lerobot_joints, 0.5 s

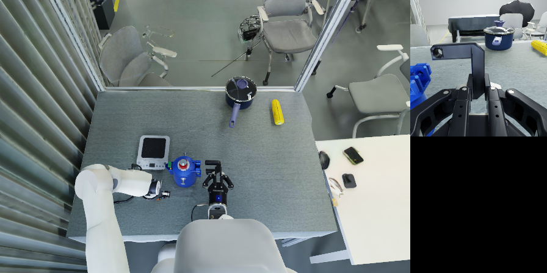R joints -10 1 45 -76 70 47 -5, 465 -71 124, 99 -7 -13, -8 -100 -4, 18. L joints -87 18 -148 -88 63 23 -6, 378 204 43, 13 -2 -99, 12 99 0, 35. Camera 45 15 1211, 48 -3 -88, -3 -100 1
{"right_j1.pos": -10.3, "right_j2.pos": 1.2, "right_j3.pos": 45.3, "right_j4.pos": -76.5, "right_j5.pos": 69.9, "right_j6.pos": 46.7, "right_j7.pos": -4.5, "right_grip.pos": 21, "left_j1.pos": -86.6, "left_j2.pos": 18.3, "left_j3.pos": -147.7, "left_j4.pos": -87.6, "left_j5.pos": 63.5, "left_j6.pos": 22.6, "left_j7.pos": -5.6, "left_grip.pos": 39}

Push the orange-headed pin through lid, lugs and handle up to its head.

{"right_j1.pos": -10.2, "right_j2.pos": 6.1, "right_j3.pos": 42.6, "right_j4.pos": -67.6, "right_j5.pos": 69.3, "right_j6.pos": 43.1, "right_j7.pos": -16.5, "right_grip.pos": 0, "left_j1.pos": -86.6, "left_j2.pos": 18.3, "left_j3.pos": -147.7, "left_j4.pos": -87.6, "left_j5.pos": 63.5, "left_j6.pos": 22.6, "left_j7.pos": -5.6, "left_grip.pos": 38}
